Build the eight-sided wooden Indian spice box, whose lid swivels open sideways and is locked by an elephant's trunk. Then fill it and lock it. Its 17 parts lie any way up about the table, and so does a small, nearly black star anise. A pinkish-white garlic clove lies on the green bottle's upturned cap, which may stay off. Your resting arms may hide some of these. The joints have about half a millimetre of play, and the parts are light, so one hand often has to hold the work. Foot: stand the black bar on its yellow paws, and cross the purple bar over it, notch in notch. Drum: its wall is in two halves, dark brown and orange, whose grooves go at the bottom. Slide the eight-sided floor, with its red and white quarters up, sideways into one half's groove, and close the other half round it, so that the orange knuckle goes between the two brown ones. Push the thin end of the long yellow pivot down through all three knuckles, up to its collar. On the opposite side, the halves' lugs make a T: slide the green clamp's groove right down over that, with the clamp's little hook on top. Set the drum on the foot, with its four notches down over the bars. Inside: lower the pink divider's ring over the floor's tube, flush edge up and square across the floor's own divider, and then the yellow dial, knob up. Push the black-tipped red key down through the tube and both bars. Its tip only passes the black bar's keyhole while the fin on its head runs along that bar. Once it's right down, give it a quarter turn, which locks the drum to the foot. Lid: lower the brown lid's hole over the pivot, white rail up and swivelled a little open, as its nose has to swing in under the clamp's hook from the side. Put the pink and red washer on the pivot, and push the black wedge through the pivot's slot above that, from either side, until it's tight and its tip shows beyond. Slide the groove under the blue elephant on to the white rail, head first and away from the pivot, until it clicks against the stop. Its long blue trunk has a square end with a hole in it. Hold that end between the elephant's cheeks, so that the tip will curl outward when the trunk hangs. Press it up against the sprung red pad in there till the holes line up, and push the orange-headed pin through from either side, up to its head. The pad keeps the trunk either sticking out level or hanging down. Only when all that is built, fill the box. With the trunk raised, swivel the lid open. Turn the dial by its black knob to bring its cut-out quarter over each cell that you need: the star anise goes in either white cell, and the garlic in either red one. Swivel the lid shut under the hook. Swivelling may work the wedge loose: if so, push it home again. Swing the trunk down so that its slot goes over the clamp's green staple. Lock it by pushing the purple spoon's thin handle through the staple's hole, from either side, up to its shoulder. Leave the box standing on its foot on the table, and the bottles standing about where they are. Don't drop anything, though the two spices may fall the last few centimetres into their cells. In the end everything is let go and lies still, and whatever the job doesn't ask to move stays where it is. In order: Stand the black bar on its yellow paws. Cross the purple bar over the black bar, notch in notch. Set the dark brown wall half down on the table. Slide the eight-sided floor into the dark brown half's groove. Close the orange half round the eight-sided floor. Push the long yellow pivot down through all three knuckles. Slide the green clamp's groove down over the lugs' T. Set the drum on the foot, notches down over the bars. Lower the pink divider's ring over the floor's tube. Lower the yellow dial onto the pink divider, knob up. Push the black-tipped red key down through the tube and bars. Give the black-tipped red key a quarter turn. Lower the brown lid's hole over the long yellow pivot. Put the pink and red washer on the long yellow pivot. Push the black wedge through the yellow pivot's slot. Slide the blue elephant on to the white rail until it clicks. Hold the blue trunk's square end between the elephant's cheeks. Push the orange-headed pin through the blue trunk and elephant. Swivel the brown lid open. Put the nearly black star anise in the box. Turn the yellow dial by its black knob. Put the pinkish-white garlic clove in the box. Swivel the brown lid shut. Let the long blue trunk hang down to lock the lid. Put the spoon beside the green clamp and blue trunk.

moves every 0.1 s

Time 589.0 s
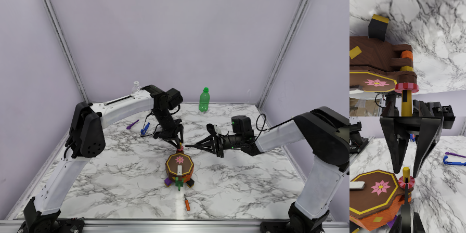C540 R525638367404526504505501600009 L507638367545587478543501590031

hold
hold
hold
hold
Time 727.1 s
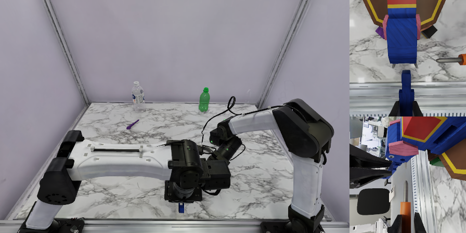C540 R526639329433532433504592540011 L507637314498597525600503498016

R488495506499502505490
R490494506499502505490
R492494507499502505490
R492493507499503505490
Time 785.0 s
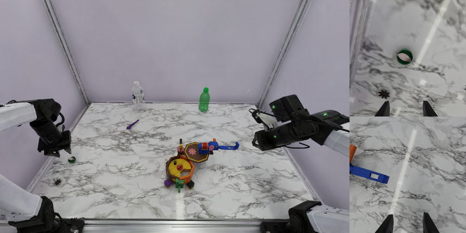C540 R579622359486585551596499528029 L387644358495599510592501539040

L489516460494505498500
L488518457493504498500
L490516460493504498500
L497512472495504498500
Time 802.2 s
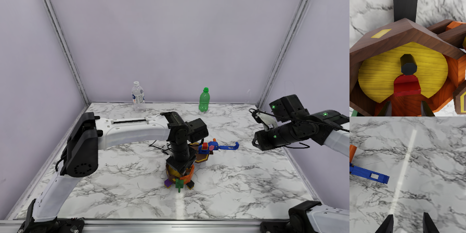C540 R579622359486585551596499528029 L512648343516599500569488572034

hold
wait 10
L500495500
L500489500
L500481501
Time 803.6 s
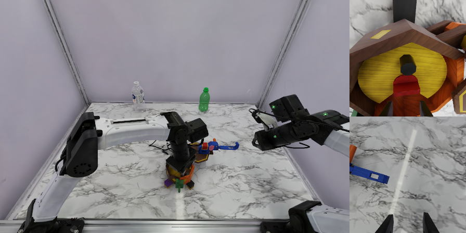C540 R579622359486585551596499528029 L511648343516599501569488572033

L500473502
L493466510504500499500
L483465516507501500500
L472475520510503501500
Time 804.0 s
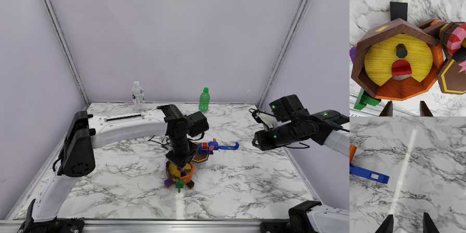C540 R579622359486585551596499528029 L511640344518598504569484570033

L469484525512503501500
L468496527511502502500
L478502527510502501500
L491510522507502500488
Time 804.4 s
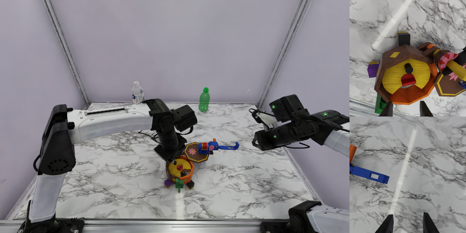C540 R579622359486585551596499528029 L501636349517598512571479567031

L498513516505501500488
L502513513503501499492
L502512511
L502512510
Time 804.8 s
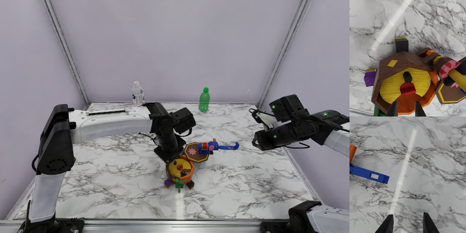C540 R579622359486585551596499528029 L501640350517597515572478566021

L501512510
L500513510
L500512509
L499510509
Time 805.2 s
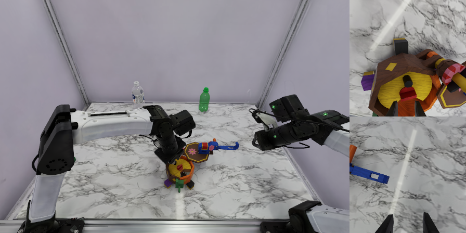C540 R579622359486585551596499528029 L502642350518597515572477566021

L499507509
L499506509
L498507508
L498507508
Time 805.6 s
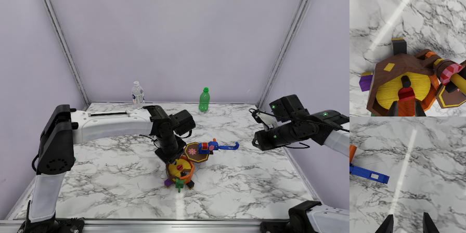C540 R579622359486585551596499528029 L502642351519597515572476565021

L498506507
L498507505
L499507502
L500507500
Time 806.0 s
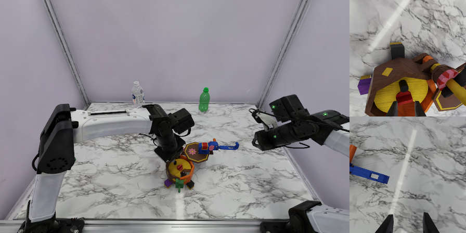C540 R579622359486585551596499528029 L501642353519597516571475566021

L500506500
L500505500
L500502499
L500500500
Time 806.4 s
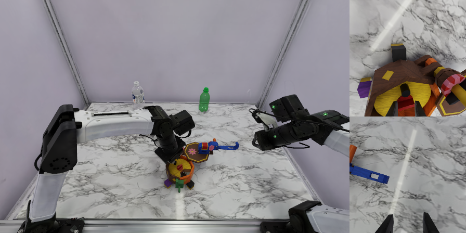C540 R579622359486585551596499528029 L501644353517597515572477566021

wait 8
L501505501501499500500
L502512501500498500500
L502514502
L502515501
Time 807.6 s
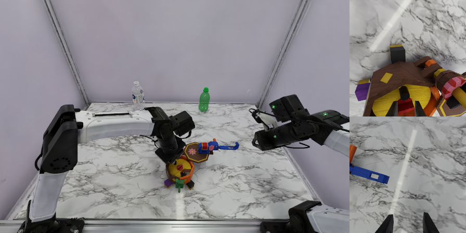C540 R579622359486585551596499528029 L502645353517597516572476566021

L502514501
L502512501
L501510501500498500495
L500508500500498500495
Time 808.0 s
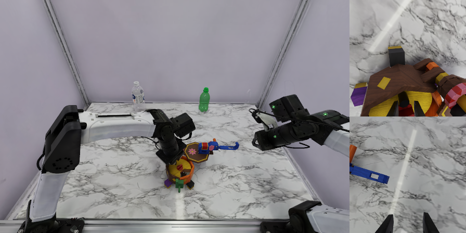C540 R579622359486585551596499528029 L502647353518597516572476566018

L500507500
L500505499
L500504499
L500504499
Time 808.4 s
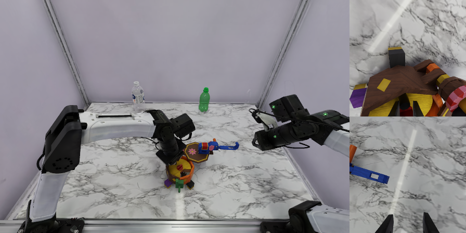C540 R579622359486585551596499528029 L502648354518597517571476566017

L501504500501507502500
L503503502503515503500
L505502502504523504500
L507500503506528505500
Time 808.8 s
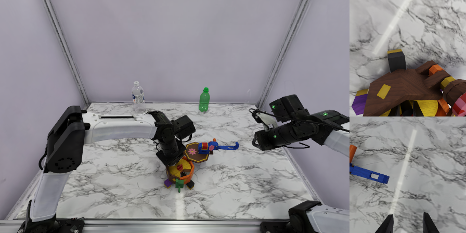C540 R579622359486585551596499528029 L502650354516597516578478558017

L510496503507531504500
L512495503507532504500
L512495502507533505500
L512495501507534505500
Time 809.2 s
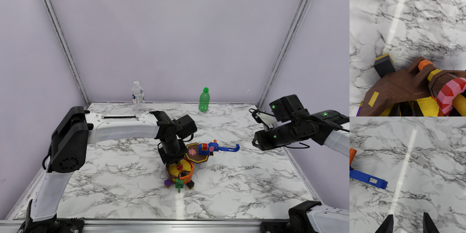C540 R579622359486585551596499528029 L504650355517597517592479534017

L511495500507534505500
L511495499507534505500
L512495498507534505500
L512495497507534505500
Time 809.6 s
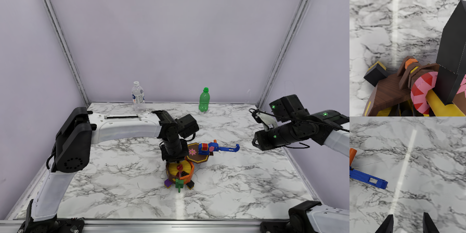C540 R579622359486585551596499528029 L506650356517597517598482506017

L513495496507534505500
L513495496507534505500
L513495495507534505500
L513495495507535505500
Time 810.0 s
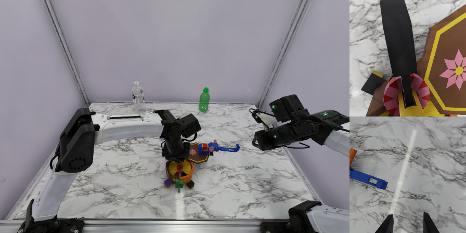C540 R579622359486585551596499528029 L507650356516597517597488477017

L513495493507535505500
L514494492507535505500
L514494491507534505500
L514494491506534504500
